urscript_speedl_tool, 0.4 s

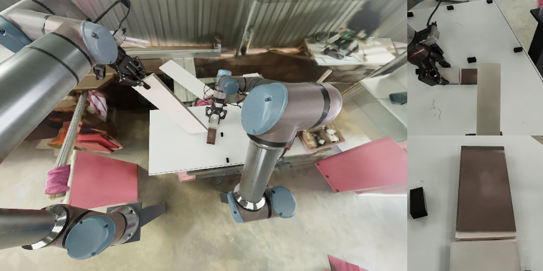R 127 747 458, -9 86 -51, -99 -1 16, 61. L -200 400 409, 59 80 -10, -16 0 -99, 16. Camera 781, 7 90 42, 100 -8 0

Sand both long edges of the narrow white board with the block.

speedl(in_tool([0.034, -0.024, -0.054, -0.02, 0.00, -0.01]), a=5) # right
rq_move(195) # right
speedl(in_tool([0.000, 0.000, 0.000, 0.00, 0.00, 0.00]), a=5) # left
rq_move(254) # left
